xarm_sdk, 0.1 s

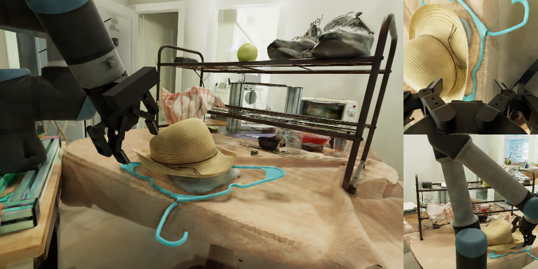R 275 -232 100, 45 26 -86, -74 -43 -52, 85. Camera 183 -666 232, 47 85 -23, 88 -46 8
arm.set_servo_cartesian([275.3, -231.9, 99.6, -148.8, 0.3, -59.8])
arm.set_gripper_position(849)

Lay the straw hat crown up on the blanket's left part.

arm.set_servo_cartesian([282.2, -227.9, 87.1, -149.1, 0.4, -59.8])
arm.set_gripper_position(450)
